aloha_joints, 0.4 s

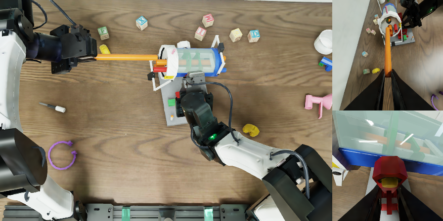R joints 37 93 34 26 25 14, 367 -59 100, 86 13 -49, 16 -99 2, 27. L joints 10 105 98 -73 44 97, 388 200 232, 25 -66 -71, -96 -8 -26, 15. Camera 40 33 856, 32 -3 -95, 0 -100 4
[0.172, 1.832, 1.716, -1.276, 0.774, 1.694, 0.15, 0.649, 1.631, 0.602, 0.462, 0.430, 0.253, 0.26]

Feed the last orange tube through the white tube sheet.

[0.159, 1.806, 1.692, -1.273, 0.820, 1.670, 0.00, 0.649, 1.631, 0.602, 0.462, 0.430, 0.253, 0.00]
